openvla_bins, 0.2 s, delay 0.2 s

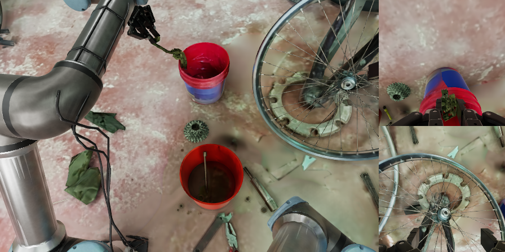R 434 -107 540, 10 1 99, -99 0 10, 88. L -126 -319 903, 56 51 66, 37 -86 35, 25. Camera 882, -8 -49 -87

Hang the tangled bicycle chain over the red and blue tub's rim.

128 128 128 128 128 128 255 127 129 130 128 128 128 1
